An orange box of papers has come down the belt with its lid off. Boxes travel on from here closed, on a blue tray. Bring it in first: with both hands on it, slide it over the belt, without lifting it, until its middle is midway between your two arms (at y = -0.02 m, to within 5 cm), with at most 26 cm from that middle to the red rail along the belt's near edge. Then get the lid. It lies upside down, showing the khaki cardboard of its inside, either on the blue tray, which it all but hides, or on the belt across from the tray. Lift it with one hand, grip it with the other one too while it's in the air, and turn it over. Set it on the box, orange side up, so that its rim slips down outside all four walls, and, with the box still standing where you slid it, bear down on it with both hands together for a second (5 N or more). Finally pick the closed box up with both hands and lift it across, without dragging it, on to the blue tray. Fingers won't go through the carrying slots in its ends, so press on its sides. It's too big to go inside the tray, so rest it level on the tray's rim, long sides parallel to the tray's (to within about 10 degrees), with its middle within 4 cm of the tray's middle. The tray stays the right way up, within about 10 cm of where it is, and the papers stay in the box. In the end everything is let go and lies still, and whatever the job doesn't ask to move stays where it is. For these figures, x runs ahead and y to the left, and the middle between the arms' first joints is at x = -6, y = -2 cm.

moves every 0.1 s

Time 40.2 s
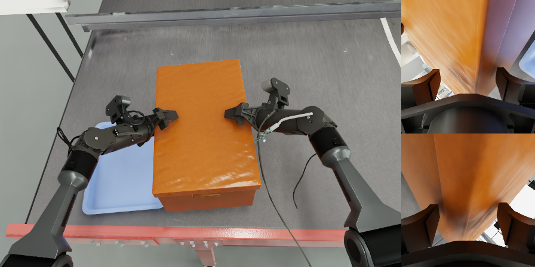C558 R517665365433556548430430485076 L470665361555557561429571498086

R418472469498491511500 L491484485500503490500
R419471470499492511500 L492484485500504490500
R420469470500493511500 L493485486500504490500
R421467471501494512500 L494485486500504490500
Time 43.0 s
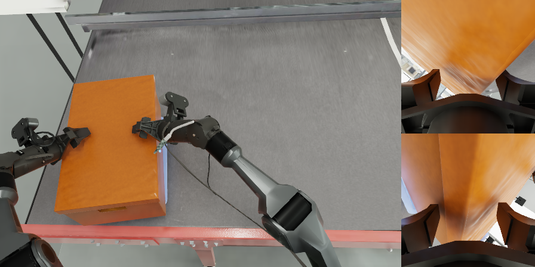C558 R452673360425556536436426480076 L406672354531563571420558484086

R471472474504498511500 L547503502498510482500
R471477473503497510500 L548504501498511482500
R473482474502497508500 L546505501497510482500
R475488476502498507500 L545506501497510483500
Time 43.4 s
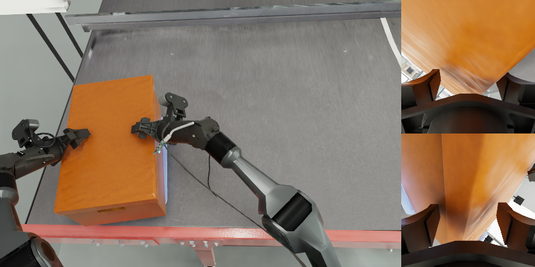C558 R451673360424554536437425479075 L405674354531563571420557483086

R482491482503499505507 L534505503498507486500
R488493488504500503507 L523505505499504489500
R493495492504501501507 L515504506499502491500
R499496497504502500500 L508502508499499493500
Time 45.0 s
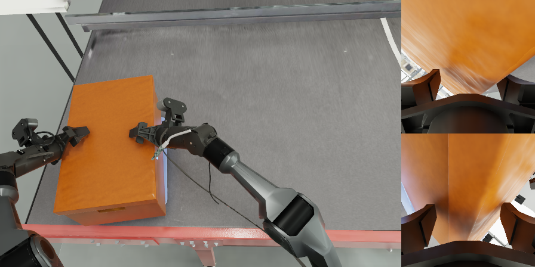C558 R451675358426555538435427478085 L405674356531562572422560481086

R499491501 L510503501499502496500
R499491501 L510502501499502496500
R499492501 L510502501499502496500
R499492501 L510502501499502497500
R499492501 L510502501499502497500
R499493501 L510502501499502497500
R499495501 L510502501499502496500
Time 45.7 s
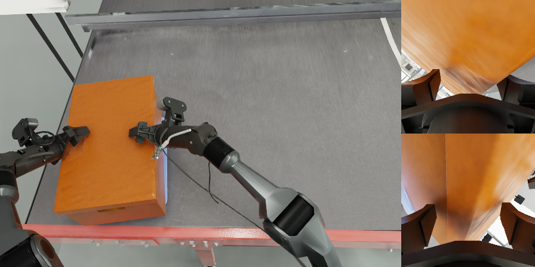C558 R451674358425555538435427478085 L405674356531562572422560481086

R499496501 L509502501499502497500
R499496501 L509502500499502497500
R499496501 L509502500499502497500
R499497500 L509502500499502497500
R499498500 L509502500499502497500
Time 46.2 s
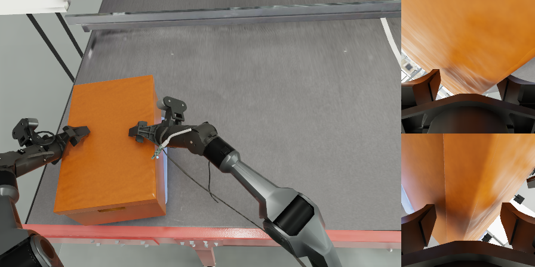C558 R451673358425554538435427478085 L405674356531562572422560481086

R499498500 L509502500499502497500
R499498500 L509502500499502497500
L509502500499502497500
L509502500499502497500
L509502500499502497500
L509502500499502497500
L509502500499502497500
L509502500499502497500
R504497502 L502500499499501497500
R510496504501499500500 L494497497499500498500
R516492505 L486493495
R522491506501498498500 L477490493500498499500
R529493505500498496500 L467484492501496501500
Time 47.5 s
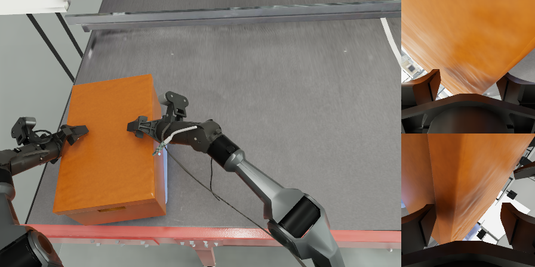C558 R452665358422548539440424475085 L404672356536562570425564482086

R535502505499498493500 L456480491502493504500
R544508502497499491500 L440479488503489507500
R550514498496499490500 L428481485503486510500
R550520496495499490500 L425484481502485511500
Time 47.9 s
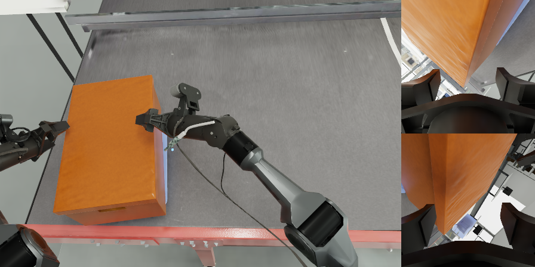C558 R461656357421545541442423473085 L392665355530559575425563481086

R547524494495498490500 L427486479502485512500
R538528495495498490500 L439490479501487510500
R531531496495497490500 L449492481501489510500
R521534498494497491500 L462495485500491508500
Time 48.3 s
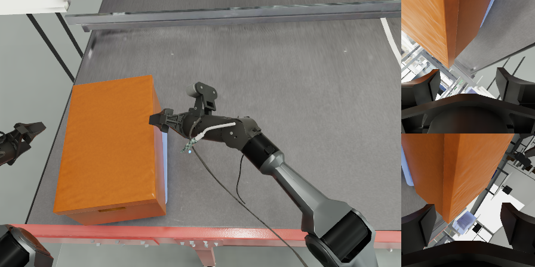C558 R470652354421545542442424472085 L378663353521559578424560475086

R516536501493498491500 L471496488500493507500
R512538502493498491500 L476497489500494507500
R511538503493498490500 L478498490500494507500
R511538503493498490500 L478498490500494506500
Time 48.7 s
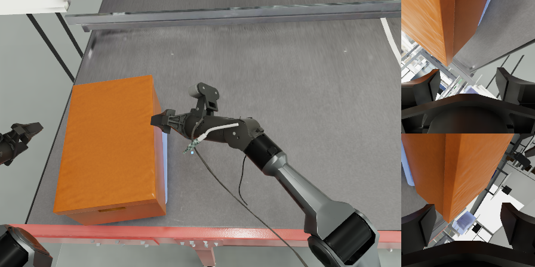C558 R471652354421545542442424472085 L377662352520559578423559475086

R511537503493498491500 L478498490500494506500
R509535502494498491500 L482498491500495505500
R505528501495498493500 L488497495500496504500
R502517499497498495500 L493497498500497503500
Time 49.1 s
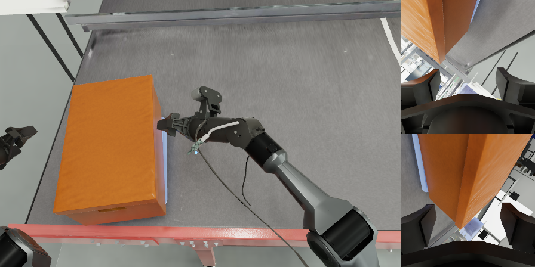C558 R474660354424552538437426476085 L373663350516560578423557472086

R501507499 L497496500
L499496500
L500497500
R500498500
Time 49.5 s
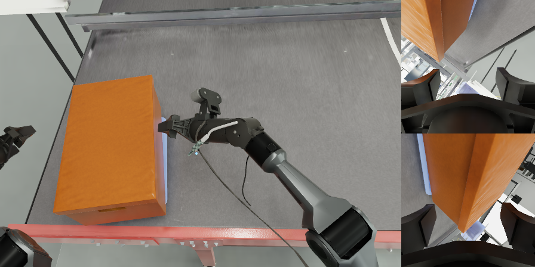C558 R474662354424554537436427476085 L372662350514560578422556471086

R500498500
R500498500
hold
hold
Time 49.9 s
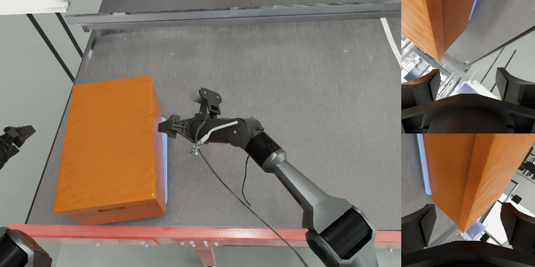C558 R474662354424554537436427476085 L372662350514560579422556471086

hold
hold
hold
hold
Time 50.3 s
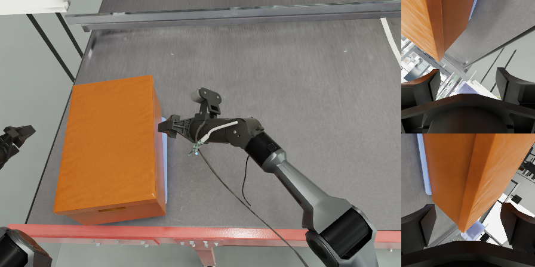C558 R474662354424554537436427476085 L372662350514560579422556471086

hold
hold
hold
hold
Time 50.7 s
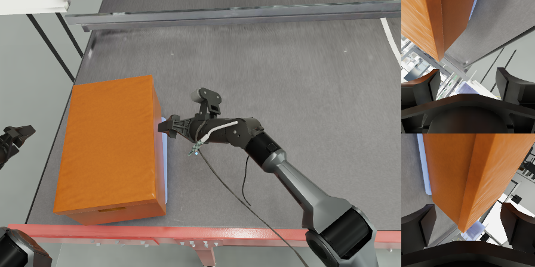C558 R474662354424554537436427476085 L372662350514560579422556471086

hold
hold
hold
hold
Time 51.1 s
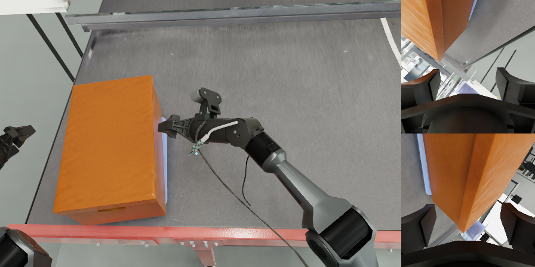C558 R474662354424554537436427476085 L372662350514560579422556471086

done
